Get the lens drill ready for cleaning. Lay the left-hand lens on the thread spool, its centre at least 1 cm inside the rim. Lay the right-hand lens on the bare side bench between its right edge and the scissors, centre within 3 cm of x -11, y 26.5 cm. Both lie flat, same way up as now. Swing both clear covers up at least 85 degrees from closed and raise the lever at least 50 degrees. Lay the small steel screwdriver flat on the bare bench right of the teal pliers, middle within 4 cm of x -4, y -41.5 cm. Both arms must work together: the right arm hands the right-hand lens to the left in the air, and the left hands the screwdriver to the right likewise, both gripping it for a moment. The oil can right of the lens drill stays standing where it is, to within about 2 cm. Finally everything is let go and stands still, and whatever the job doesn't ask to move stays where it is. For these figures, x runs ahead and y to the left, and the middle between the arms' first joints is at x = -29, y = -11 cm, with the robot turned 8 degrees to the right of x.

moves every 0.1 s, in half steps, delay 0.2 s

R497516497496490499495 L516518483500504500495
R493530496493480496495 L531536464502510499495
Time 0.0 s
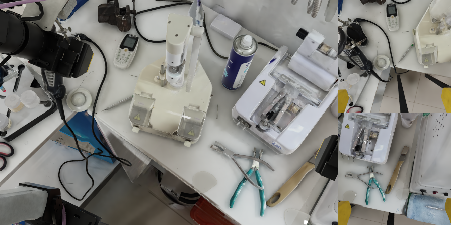C568 R573629280521587545591500459094 L447632334518590540591500459094

R490544495488472495494 L543550448501512498494
R486542496490466495494 L546546445505512496494
R487536498494464493494 L544540452509510495494
R487536498494462493494 L543542456509508495494
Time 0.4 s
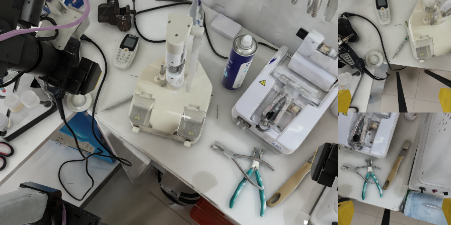C568 R572634279517589541594497467087 L452639328520591537588499453087

R487538498494462493494 L546544457507508496494
R489538497494462493494 L546546459507506496494
R489538497494462493494 L545546462507506496494
R488538495494462493494 L545546462507504494494
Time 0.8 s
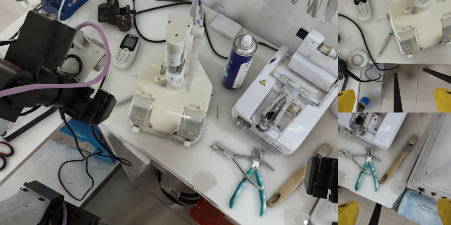C568 R570642278512592538598494484078 L460648318525590536583499444079

R488540495494462493494 L548544465508504493494
R488540495492462494494 L549542467508504493500
R490540495492462494500 L552542470507502494500
R490540495492460494500 L552544472507502494500
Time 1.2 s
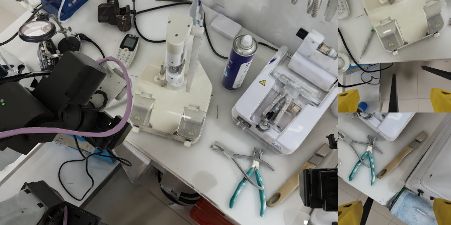C568 R569649277508594534600491502069 L468657309529589534578499437071

R490542495492462494500 L551542475507502494500
R490544493490462495500 L553544476507502494500
R491546492490462495500 L558544479508502493500
R493544492490464495500 L559542481507502494500
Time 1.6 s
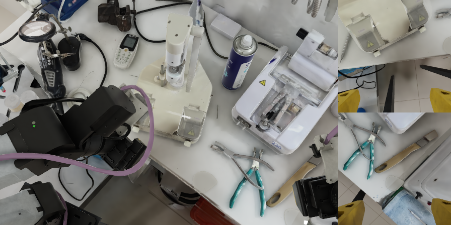C568 R568656276505595530597489519067 L477665302532589533572499431070

R497546490488462495500 L561544482507502494500
R499548490486462494500 L564542485506502492500
R499548488486462494500 L563540486506502492500
R500552485484462494500 L566542485506504492500
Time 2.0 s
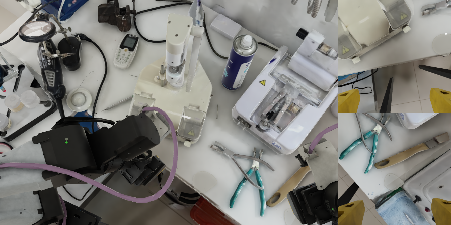C568 R567663274502596526592488536067 L486674297535588532568500427070

R500552485484462494500 L570542484506506492500
R500550485484464496500 L569540486506506492500
R502552485484462496500 L568542484506506492500
R503554482484460494500 L570542484507506490500
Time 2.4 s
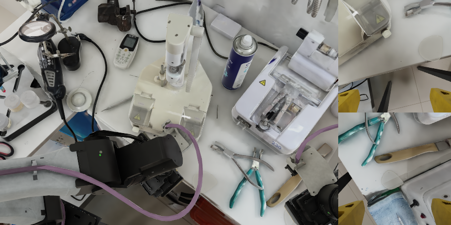C568 R568671273501598520583488554067 L497683292537588530562500422070

R503552482484462494500 L568540484506506492500
R505552480484462494500 L568542484506506492500
R505552480484462494500 L570540484506508492500
R505550480484464496500 L572534483505508490500
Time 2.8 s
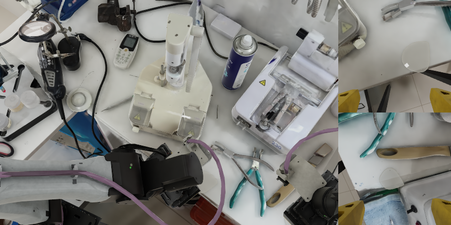C568 R568678271501599514574490567067 L506690289540587529558500419070

R505554480482462495500 L555516490505504490500
R506552479482462495500 L539494499505500488500
R504550478482464495500 L527482507505498488500
R503534480487474498500 L519484507504498493500
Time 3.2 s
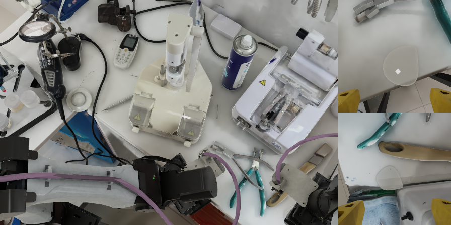C568 R570685270502600509561491579067 L513698286541587527554501416070

R501528483487476498500 L514486506503498495500
R499524484487480500500 L510488505
R497528482485480500500 L507490504
R494528479486482502500 L503496503
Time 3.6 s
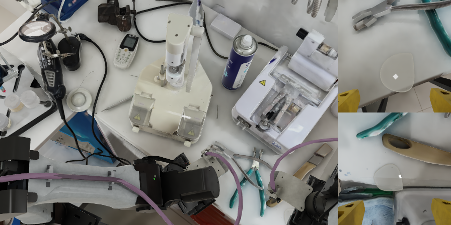C568 R571690269505600505549493587067 L515696286544585528554500416070

R494528479486484502500
R494526479488484501500
R494526481488484501500
R492520481488488501500
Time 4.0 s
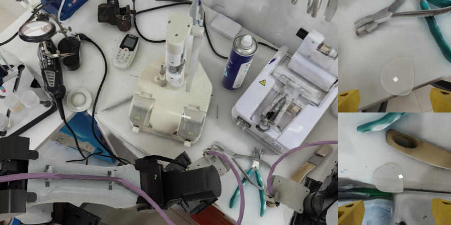C568 R572693268505600503543495590067 L516696287545585529555500416070

R493514483488492503500
R491510484490494503500
R489508483491496505500
R489508483491496505500
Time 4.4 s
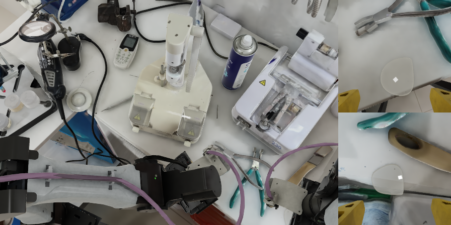C568 R572695268506600502539496592067 L516695287545585529555500416070

R488508481491498505500
R489508483491498505500
R489506484491498505500
R493502490493498504500
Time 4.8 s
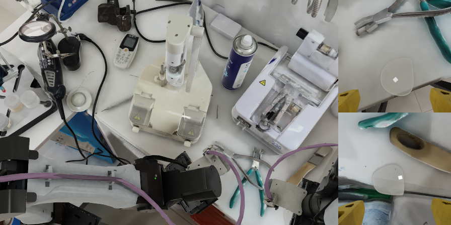C568 R572695268506600502538496592067 L516695287545585529555500416070

R494500493
R497498497
hold
hold
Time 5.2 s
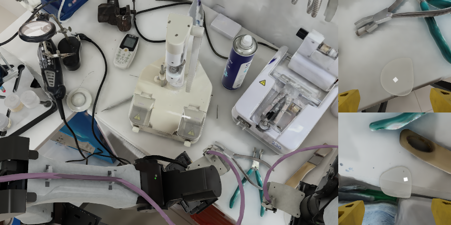C568 R571696266504600498537500593067 L516695287545585529555500416070

hold
R503498503
R503498503
R503498503
R503498503
R503498503
R503498503
R502522501 L507518502
R502542501 L514532504
R502550501 L516534506
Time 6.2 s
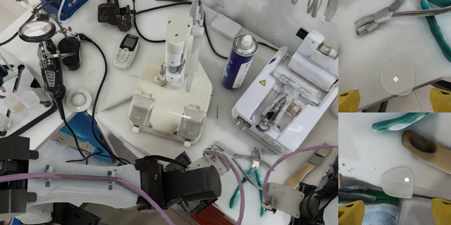C568 R570696266504600498537501593067 L516696287544585529555500416070

R502550499 L521530506
R506540505505502496500 L523524506502500493500
R506536505505502496500 L523524506502500493500
R505528503 L516518506502500493500
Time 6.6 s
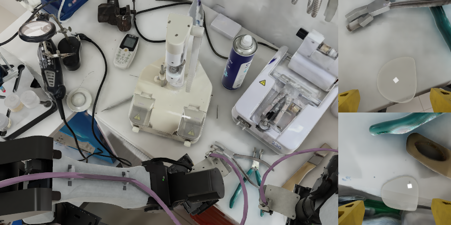C568 R570703266503600497537502593067 L518702287542586529555501416070

R503526503 L512512505502500493500
R502524501 L510512505502500493500
R500526500 L506516505
R499520498 L499522504
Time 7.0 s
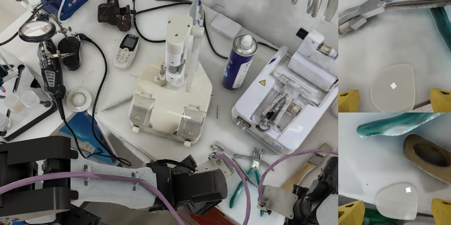C568 R571706266504600498537501593067 L520705287543585529555501416070

R499514498 L497524503
R501510498 L495520504
R499510496 L493516504
R498508494 L493510504
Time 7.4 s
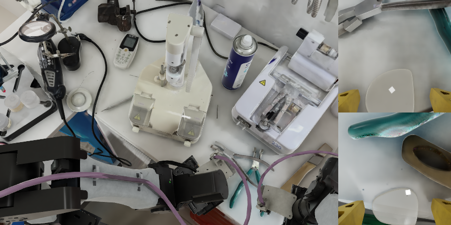C568 R571708266504600498537500593067 L521707287544585529555500416070

R496508495 L493508504
R498506494 L492508502
R499504498 L490508503
L492506502
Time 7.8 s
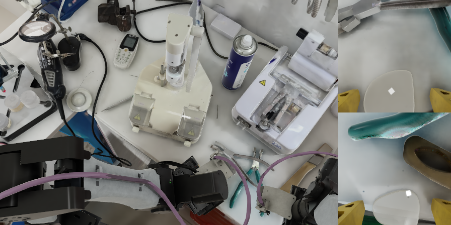C568 R571708266504600498537500593067 L521708287545585529555500416070

L495504504
L492504502
L492504502
L494504502
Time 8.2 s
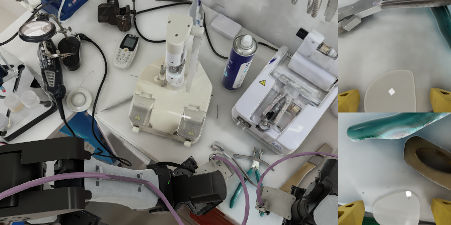C568 R571709266504600499537500593067 L521708287546584530555500416070

L494504500
L494504500
L494504500
L494504500
L494504500
L494504500
R500500500500500500495 L494504500499502502495
R500500500500500500495 L494504500499502502495
R500500500500500500494 L495504497499502502494
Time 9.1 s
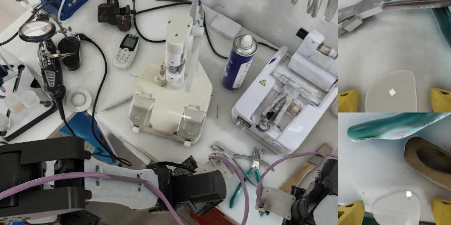C568 R571709266504600498537500593066 L521708288546584530555500416069

R500500500500500500494 L494504495499500502494
R500500500500500500494 L494504495499500502494
R500500500500500500494 L495504497499500502494
R500500500500500500494 L497502497499500502494
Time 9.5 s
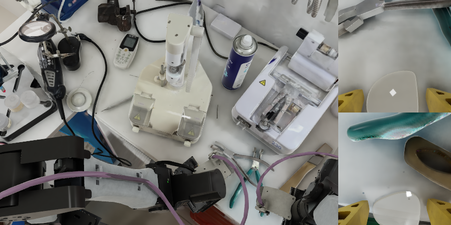C568 R571709266504600498537500593057 L521708288546584530555500416061

R500500500500500500494 L499502496499500502494
R500500500500500500494 L499502498499500502494
R500500500500500500494 L499502498498500501494
R500500500500500500494 L499502498500500500494
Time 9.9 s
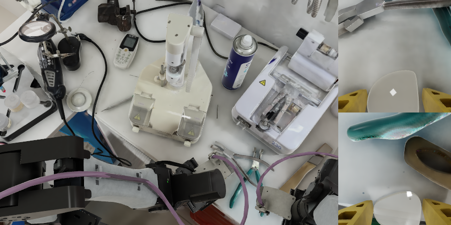C568 R571709266504600498537500593048 L521708288546584530555500416053

R500500500500500500495 L499502498500500500494
R500500500500500500495 L499502498500500500494
R500500500500500500507 L499502498500500500495
L499502498500500500507
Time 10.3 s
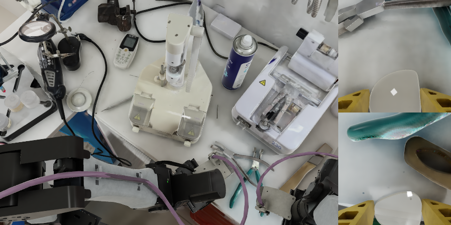C568 R571709266504600498537500593046 L520708288546584530555500416049

L494482502500496500500
L488462503500494500500
R499466502 L470432511500478500500
R497430503 L458404521501466498500
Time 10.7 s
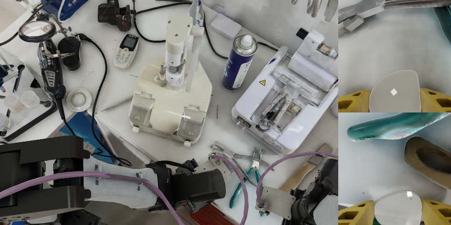C568 R571709266504600498537500593046 L520708288545584530555500417049

R489404512498492492500 L456400534504454491500
R486390523497482484500 L455408545507446488500
R474418526491472478500 L448430551507442488500
R473448521486468473500 L441444555509438487500
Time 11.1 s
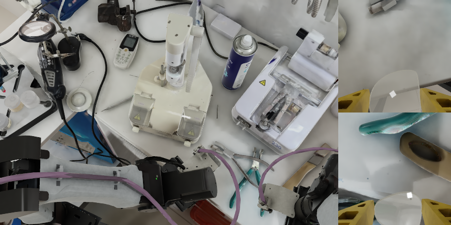C568 R570698269508600500533498594046 L508699289534588534568503427049

R475470522485466469500 L438448558509438487500
R482474530489466464500 L433454557511438486500
R485472542497466461500 L431456558511438486500
R485472548501466460500 L429458556511438486500
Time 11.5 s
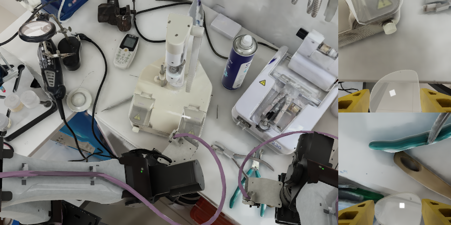C568 R563694273521598495513502599046 L496695295522588543586504449049

R481472556505466459500 L429456556511440486500
R478472561508466458500 L428458554511440488500
R473468564513466459500 L428458554511440488500
R469464565515468460500 L430460552512442490500
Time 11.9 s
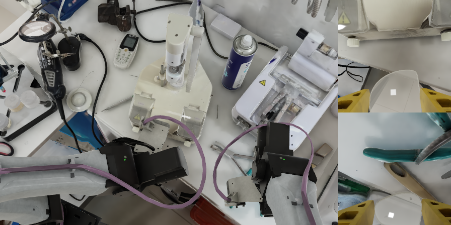C568 R558692278536593499494504600046 L485692301510587548596504472049

R462462563518468461500 L428462552514442492500
R456460563520466461500 L430464552514444492500
R450456563524466462500 L432466553514444492500
R445452560527466463500 L435466555514444492500
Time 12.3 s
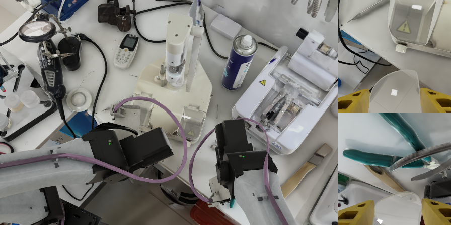C568 R550690285551586511473504596046 L472690308495587549600504502049

R439450555531468464500 L443470554515446494500
R434448553532468466500 L450470556517448493500
R456456542526478476500 L474470547517464493500
R454456536527480478500 L482470551519464492500
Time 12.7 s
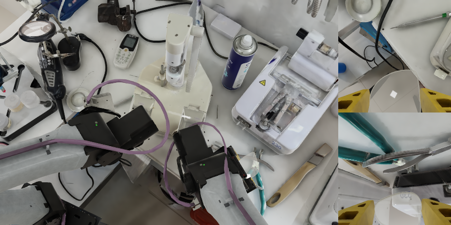C568 R537686292560573533451501587046 L458689314478587545594506534049

R444452535531478478500 L481472556519460494500
R448456530527480479500 L487472554519466494500
R439454526530478481500 L485476555519464494500
R436450523532478482500 L485478556520462496500
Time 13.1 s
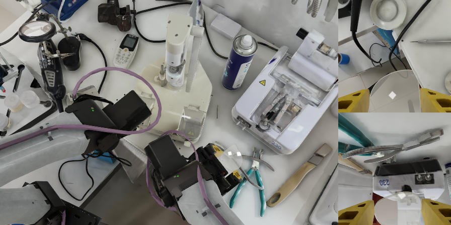C568 R529683294561565545441500580046 L453689317471587541587506549049

R444454523529480485500 L487476556518464497500
R434452517531478485500 L488480558518464497500
R431450512533478486500 L488482558520462496500
R438452510531480487500 L489482555520466498500
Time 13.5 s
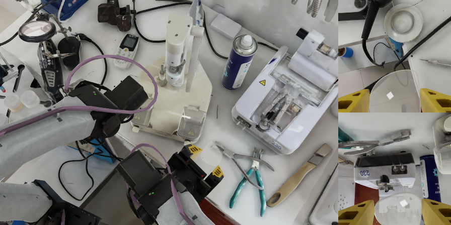C568 R519680295558556559430497571046 L449690322463586535577507564049

R459460510525488493500 L488486560519460501500
R486466515519498494500 L486488565519454501500
R498472515515502495500 L490484557519464501500
R498476513512502499500 L488486551519466501500
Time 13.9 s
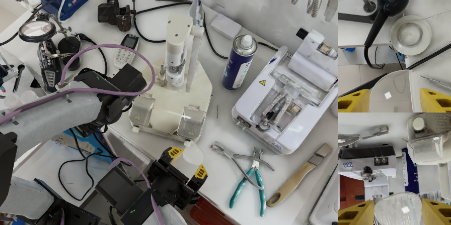C568 R510677295553547570422495562046 L447692327456585528563507577049

R495478512512502499500 L489486547519468501500
R495478512512500499500 L488488551517466501500
R495480512510500499500 L492484544517474501500
R496484507506500500500 L493482540516478504500
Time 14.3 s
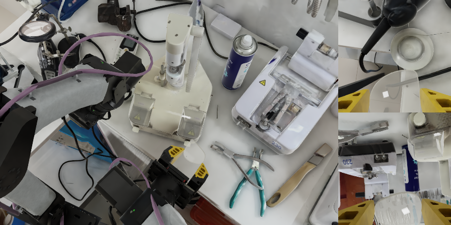C568 R510676295554545571422495563046 L444694332451585521549506587049

R497490505 L494482535516482504500
R499494502 L490484538514480504500
L490486538514480504500
L490484538514480504500
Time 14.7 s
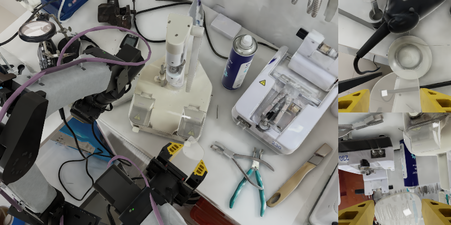C568 R510674296554542573422492563046 L443695335449584517538505592049

L492484538514482504500
L493482531513488502500
L495482526511492503500
L497480524511496503500
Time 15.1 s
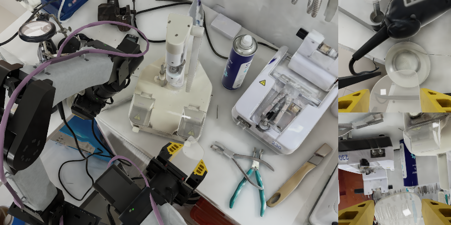C568 R510674297554542573422493562046 L442696338447584512529505596049

L499480523511498503500
L499482523511498503500
L499482523511498503500
L498484521509498504500
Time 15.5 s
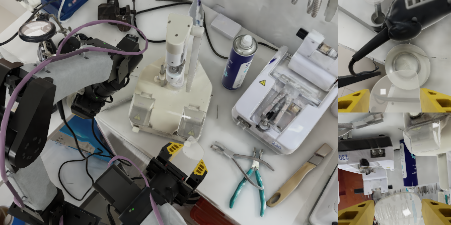C568 R510674297554542573422493562046 L442696338446584512528504596049

L498488513507500502500
L498494507
hold
hold
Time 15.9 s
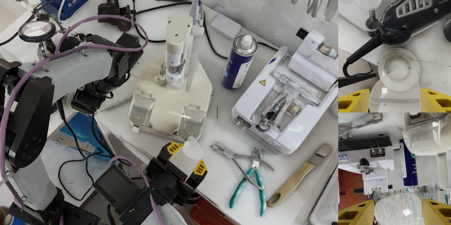C568 R510673297554542573422493562046 L442694340445582515527501596049

hold
hold
L491514505500494500500
L482526509500488500500
L478534511500486500500
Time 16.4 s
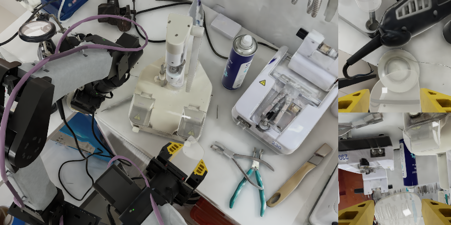C568 R510673297554542573422493562046 L441694341445582515527501596049

L483536513502488499500
L489530514503492497500
L493526512505494496500
L493526510503494497500
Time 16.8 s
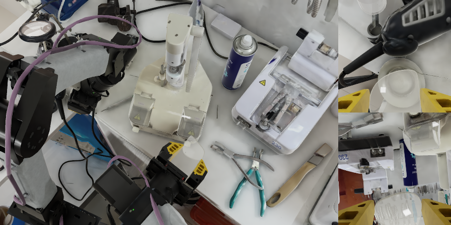C568 R510673297554542573422493562046 L437698342443582510521502598049

L495522506
L497524503
L497524503
L495528504
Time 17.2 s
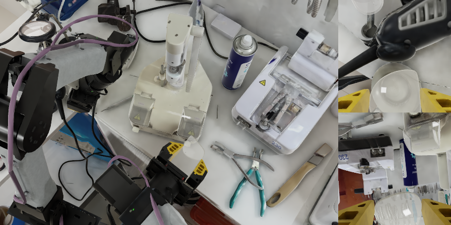C568 R510673297554542573422493562046 L436700343444582510518501598049

L496524499
L498520499
L501514498
L501512498
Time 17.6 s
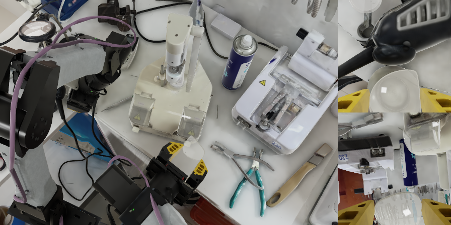C568 R510673297554542573422493562046 L435702344444582510516500599049

L501512496
L501512496
L501512496
L501508498
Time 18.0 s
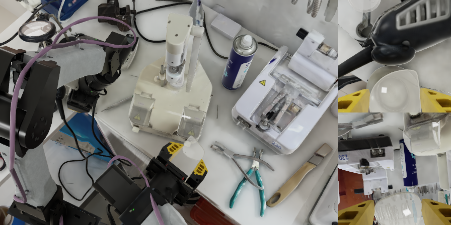C568 R510674297554542573422493562046 L435702344444582510517500599049

L502504499
hold
hold
hold
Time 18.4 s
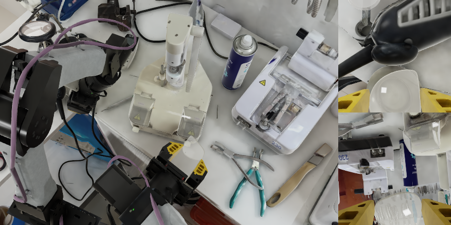C568 R510674297554542573422493562046 L435703344444582510517500598049

hold
L502500499500498500517
L502500499500498500517
L502500499500498500511
hold
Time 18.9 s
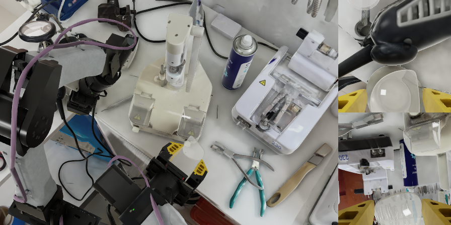C568 R510674296554542573422493562046 L435703344444582510517500598065

hold
hold
L512476492500502500500
L525454484
L533438476498516494500
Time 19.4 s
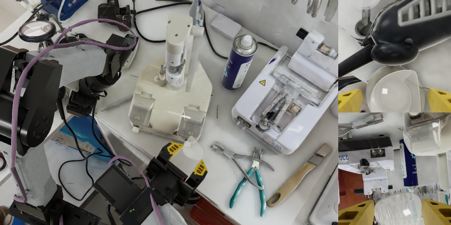C568 R510674296554542573422493562046 L435703344444582509517500599065

L538428472499528490500
L536426466496540487500
L534436459492548488500
L533448455486554489500
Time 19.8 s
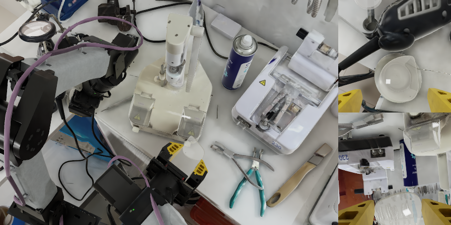C568 R510674296554542573422493562046 L441694341448584516527499596065

L535452456486556487500
L538452458486556487500
L540452457486556487500
L545456455486558489500
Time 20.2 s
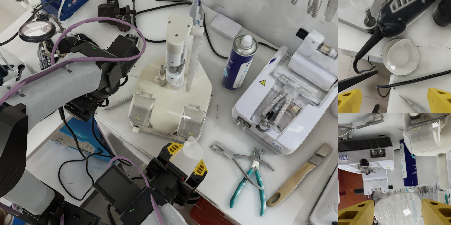C568 R510674296554542573422493562046 L446686335458587525550500586065

L547458453486558489500
L550460452485558492500
L552460451487558491500
L559460451488558493500
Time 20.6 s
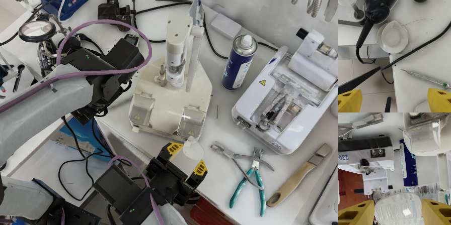C568 R510674296554542573422493562046 L453679329469590530572501569065

L566454456489558491500
L571452458491556490500
L573452458491556490500
L574454453489556491500
